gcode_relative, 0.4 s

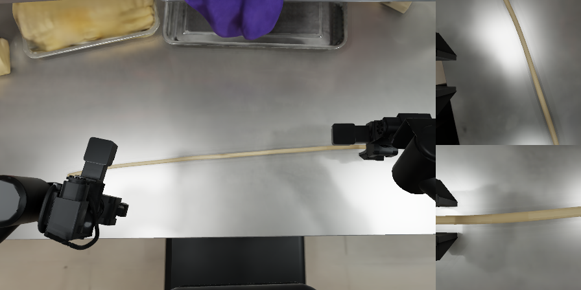R 351 -338 14, 0 0 -100, 100 -2 0, 31. L 194 266 145, 1 0 -100, -20 -98 0, 31. Camera 193 2 917, 18 4 -98, 0 -100 -4

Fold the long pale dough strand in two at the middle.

T1 G91 G1 X1.5 Y0.0 Z-0.3 A0.0 B0.0 C0.0 S30.2
T2 G91 G1 X0.0 Y0.0 Z0.0 A0.0 B0.0 C0.0 S29.8
